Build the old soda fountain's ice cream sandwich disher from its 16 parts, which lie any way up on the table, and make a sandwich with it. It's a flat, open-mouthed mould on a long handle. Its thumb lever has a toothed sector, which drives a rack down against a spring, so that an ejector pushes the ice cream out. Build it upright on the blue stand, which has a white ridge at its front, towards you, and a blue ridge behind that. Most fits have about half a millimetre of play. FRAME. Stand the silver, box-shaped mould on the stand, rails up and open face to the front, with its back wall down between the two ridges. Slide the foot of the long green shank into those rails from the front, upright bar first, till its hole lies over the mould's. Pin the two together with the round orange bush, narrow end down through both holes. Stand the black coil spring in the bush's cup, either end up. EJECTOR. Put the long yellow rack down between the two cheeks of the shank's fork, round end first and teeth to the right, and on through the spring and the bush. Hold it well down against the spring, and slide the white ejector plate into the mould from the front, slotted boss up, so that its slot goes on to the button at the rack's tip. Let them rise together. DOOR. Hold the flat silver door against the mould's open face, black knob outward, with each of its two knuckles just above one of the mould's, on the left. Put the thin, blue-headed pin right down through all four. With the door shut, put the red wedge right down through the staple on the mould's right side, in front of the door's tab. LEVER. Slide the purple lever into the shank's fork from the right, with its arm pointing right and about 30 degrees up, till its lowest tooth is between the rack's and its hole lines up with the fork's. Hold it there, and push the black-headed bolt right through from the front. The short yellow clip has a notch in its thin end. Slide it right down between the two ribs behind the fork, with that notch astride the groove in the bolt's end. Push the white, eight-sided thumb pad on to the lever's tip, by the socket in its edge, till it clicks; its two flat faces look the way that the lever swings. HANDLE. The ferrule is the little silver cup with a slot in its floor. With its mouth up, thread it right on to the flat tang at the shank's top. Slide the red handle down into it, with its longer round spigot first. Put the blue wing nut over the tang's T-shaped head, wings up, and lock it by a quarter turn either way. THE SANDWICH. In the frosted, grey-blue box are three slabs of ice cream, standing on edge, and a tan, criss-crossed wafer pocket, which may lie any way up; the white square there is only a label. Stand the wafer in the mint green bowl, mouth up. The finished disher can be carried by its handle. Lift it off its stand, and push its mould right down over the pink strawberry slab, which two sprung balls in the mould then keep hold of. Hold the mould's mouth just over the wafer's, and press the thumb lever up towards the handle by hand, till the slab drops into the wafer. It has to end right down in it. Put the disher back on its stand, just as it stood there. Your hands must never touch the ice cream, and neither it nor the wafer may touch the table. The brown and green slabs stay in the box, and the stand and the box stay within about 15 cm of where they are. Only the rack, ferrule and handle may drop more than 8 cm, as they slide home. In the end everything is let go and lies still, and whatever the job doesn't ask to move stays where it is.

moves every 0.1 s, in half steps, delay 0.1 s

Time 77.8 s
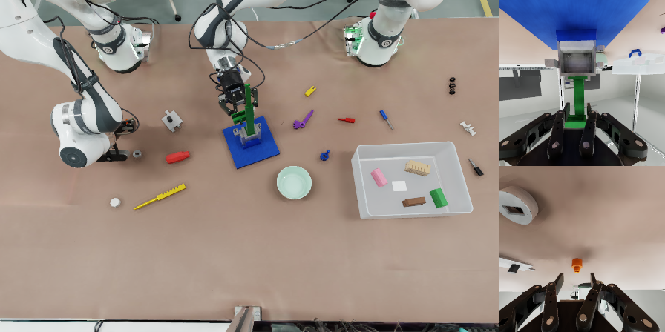C569 R369747391498570571400500496057e355605416 L489715371536500407593499536038e547630448

R502538504
R503532502
R502526501
R502522501
R502522501
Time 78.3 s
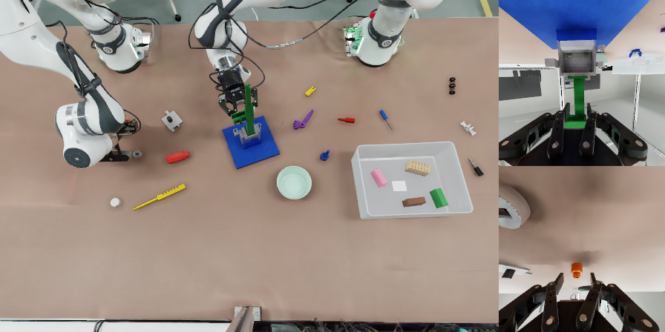C569 R369749392498570571400500496057e355606415 L489714371536500407593499536038e547630448

R503520499
R503520499
R503520499
R503520499
R502520501
R503518502
R502514504
R502510501
R502506501
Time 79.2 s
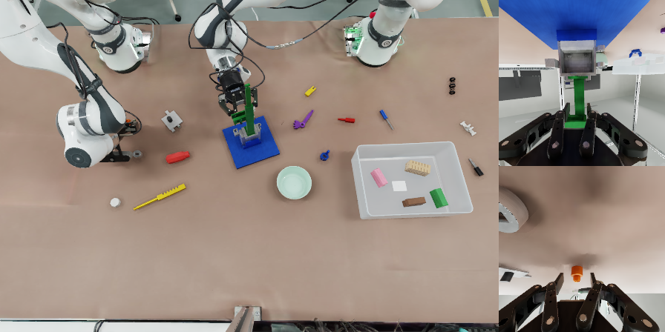C569 R369751392498571571400501497057e355607414 L489714371536500407593499536038e547630448

R500506500
R500506500
R500506500
R500506500
R500506500
R502506501
R502504501
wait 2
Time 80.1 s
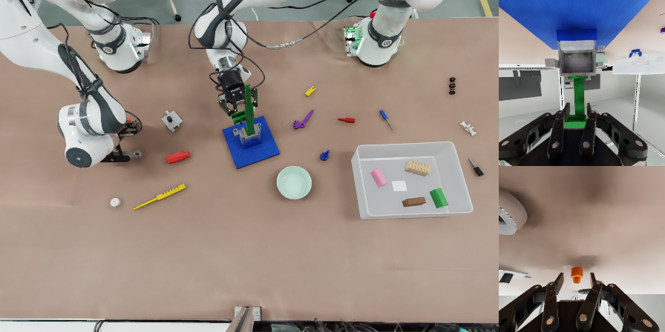C569 R369752392498571571400501497057e355607414 L489714371536500407593499536038e547630448

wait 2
R500500500
R500502500
R502504501
R502506501
R501506503
R501506503
R501504503502502501460
R500502500501502503460
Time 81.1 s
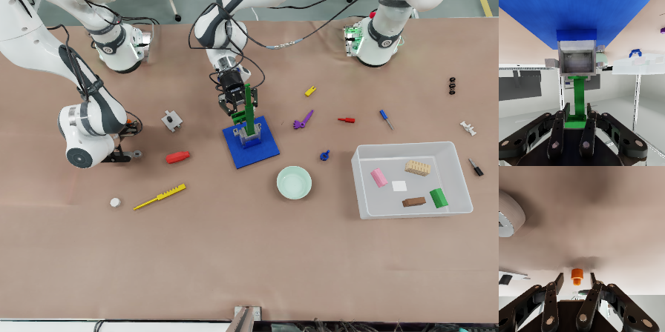C569 R369753392498571571400501497056e355607413 L489714371536500407593499536038e547630448

R500502500501502503460
R500500500499502502460
R501500498499502502474
R501500498499502502474
R501500498499502502474
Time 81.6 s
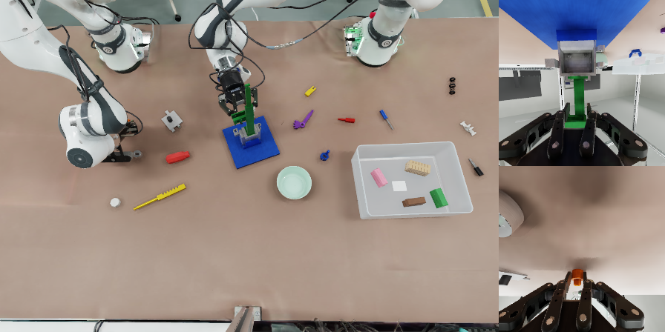C569 R369753392498571571400501497026e355607413 L489714371536500407593499536038e547630448

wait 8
R501496498
R501490498
R501472494498498499490
R504454489497496498490
R521434464484486491490
R536418442477476484490
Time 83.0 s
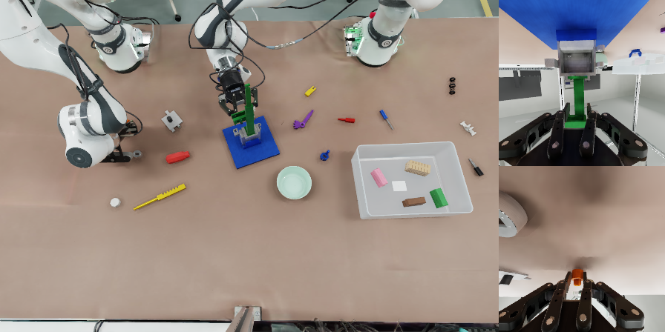C569 R369751390498572569400501496026e356605416 L489714371536500407593499536038e547630448

R564418415464462474490
R582426395455454466490
R595442394454450464490
R600454401456452465490
R604468410460456465490
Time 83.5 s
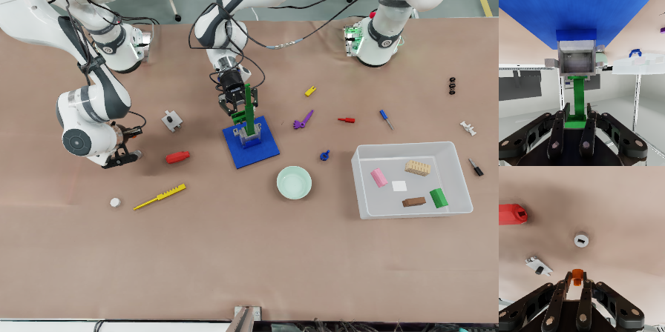C569 R384741371497589545406512469026e359599424 L489714371536500407593499536038e547630448

R607478417463458464490
R609484425466462464490
R613486430468464463490
R608488438472468465490
R603492447474472469490
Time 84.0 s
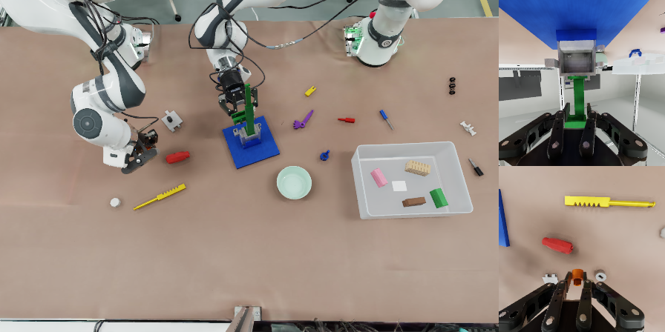C569 R403738355506598521420518443026e361598426 L489714371536500407593499536038e547630448

R596498455478476471490
R594502458480478472490
R592506461482478471490
R593506460481478470490
R599506458479478469490
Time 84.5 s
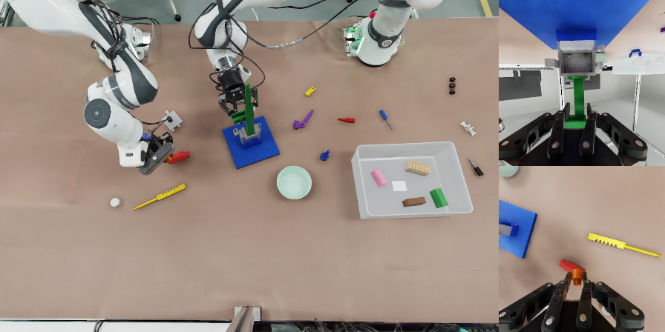C569 R420739347519598506432518429026e363600424 L489714371536500407593499536038e547630448

R603506456476478470490
R605506455477480468490
R609506453475480467490
R607508452474480466490
R608510450472480465490
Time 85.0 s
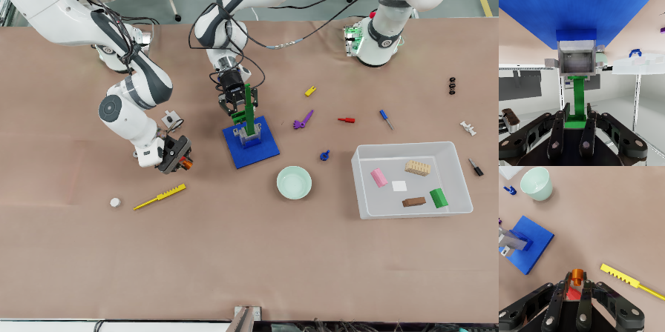C569 R439740341535593492446513417026e363605417 L489714371536500407593499536038e547630448

R605512452472482465490
R601512455475484464490
R591510456476486465490
R584510456477488468490
R571508458478490471490
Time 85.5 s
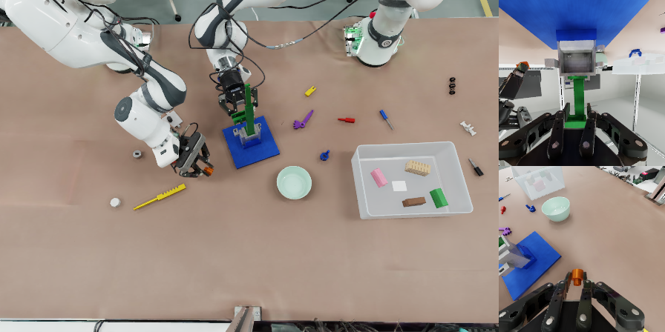C569 R456743336553582480457505410026e361616406 L489714371536500407593499536038e547630448

R564506461479490473490
R554508467483492478490
R544512468486494480490
R531514472490496485490
R520516474494496487490
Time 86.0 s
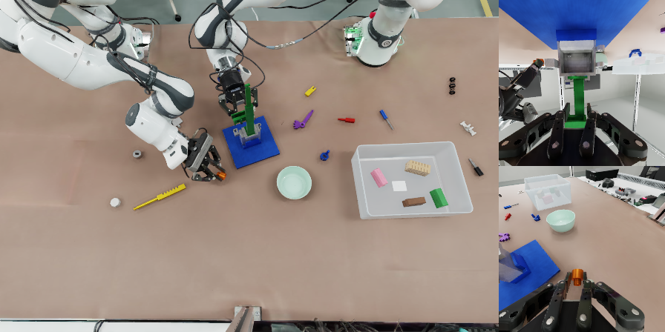C569 R465746333562574474461500408026e358628397 L489714371536500407593499536038e547630448

R511512477496498491490
R508508479497498494490
R505500480497498494490
R505496484499498495490
R503492483
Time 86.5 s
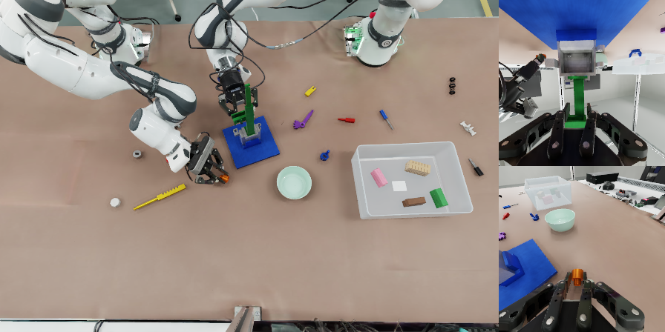C569 R467750332564572473462500408026e357634395 L489714371536500407593499536038e547630448

R502492485
R502490485
R502492485
R502492485
R502492485
R504492486
R504492486
R503492488
R501494491
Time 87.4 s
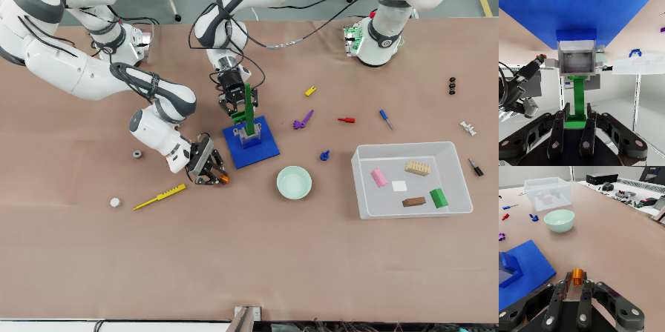C569 R467750331564572473461500408026e357634394 L489714371536500407593499536038e547630448

R502494492
R501494494
R501494494
R501494494
R501494494
R501494494
R501496494
R502498497
hold
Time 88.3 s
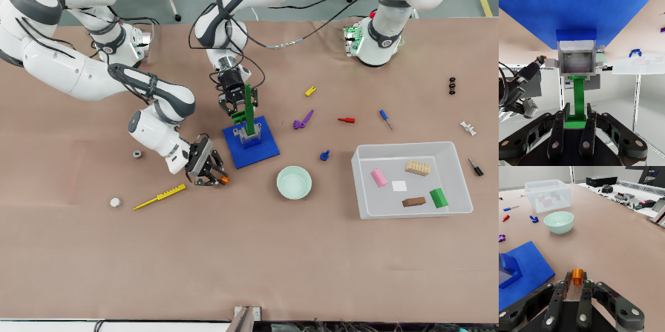C569 R466749330565571473462500408026e356635394 L489714371536500407593499536038e547630448

hold
R503502502
hold
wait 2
R501504503
R502506501
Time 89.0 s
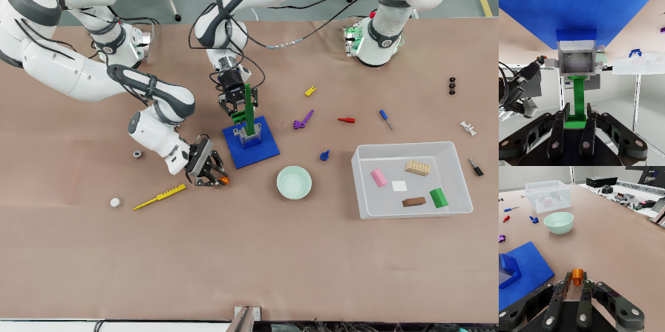C569 R467749330566571473462500408026e355636394 L489714371536500407593499536038e547630448

R502510501497500501490
R502512501
R500516500
R500518496
R499518495
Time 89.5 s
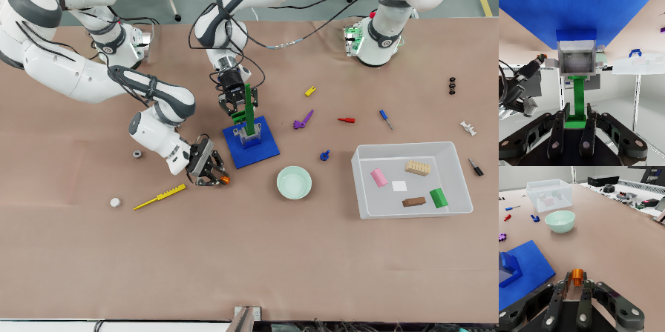C569 R467751331566571474463501407026e355637393 L489714371536500407593499536038e547630448

R500518493
R498516492495502501490
R498514492495504501490
R497512494495504501490
R497510494495504501490
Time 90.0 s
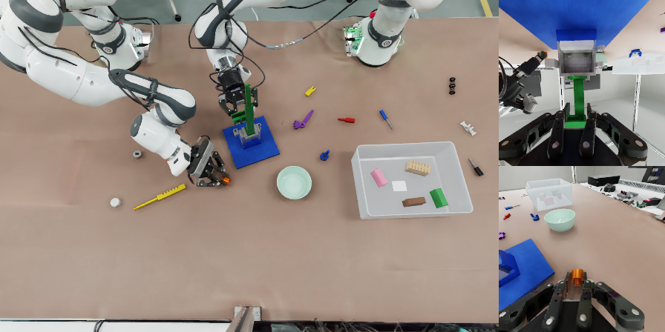C569 R468753331566570474463501407026e355639392 L489714371536500407593499536038e547630448

R497508494495502501490
R497506494495502501490
R497504494495502501490
R496504495
R496504495
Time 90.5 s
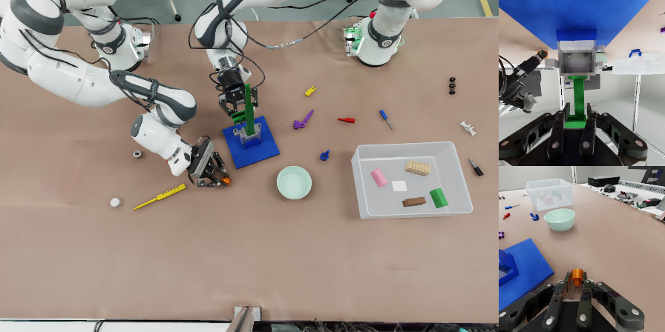C569 R468753331567570474463500407026e355640392 L489714371536500407593499536038e547630448

R496504495
R496504495
R496504495
R496504495
R495504497
R497504501
hold
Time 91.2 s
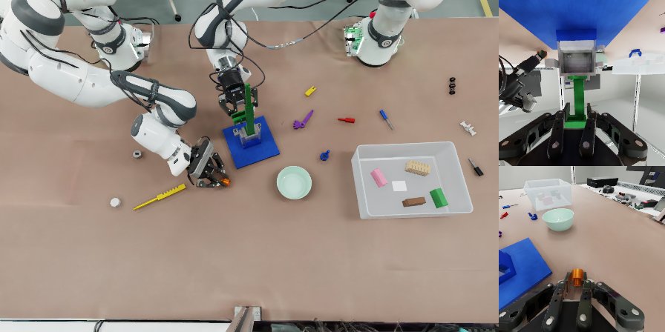C569 R467754330566569472462499407026e355641392 L489714371536500407593499536038e547630448

hold
hold
R499500502500500500516
R500500500500500500516
R500500500500500500516
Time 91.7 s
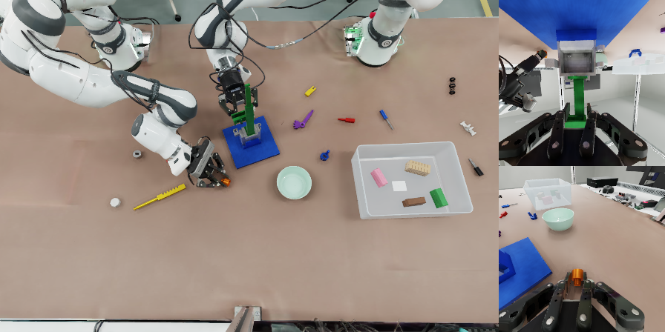C569 R467754330566569472463498407033e355641392 L489714371536500407593499536038e547630448

R499500502502500501510
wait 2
R495496501
R491492504
R484484507502500504500
R479476508504500505500
R478470510506500510500
R476468514509502517500
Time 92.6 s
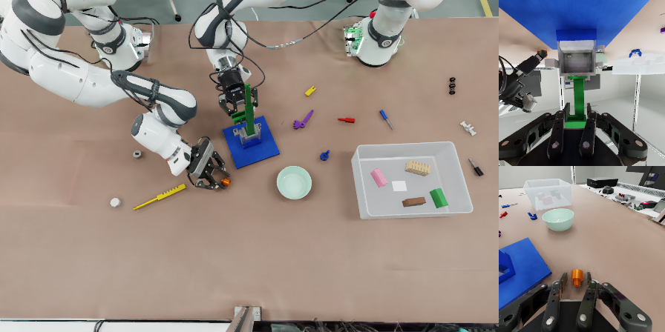C569 R467752329566569471463497407042e357638393 L489714371536500407593499536038e547630448

R477472515513502521500
R482472515514504524500
R486470515515504525500
R490470513515506523500
R490470508515506523500
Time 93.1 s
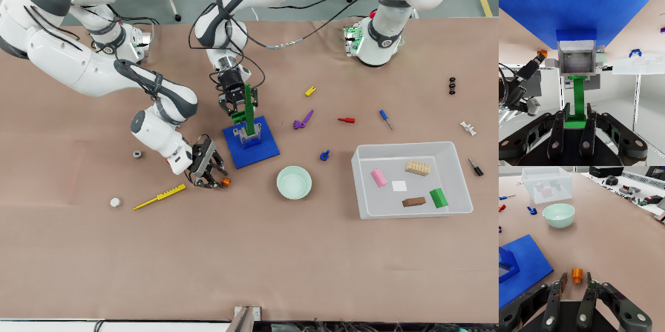C569 R466750331558578475465497406042e364629398 L489714371536500407593499536038e547630448

R491472504514506520500
R489476503514506520500
R492476502515508518500
R492476502515508518500
R495476504515508518500
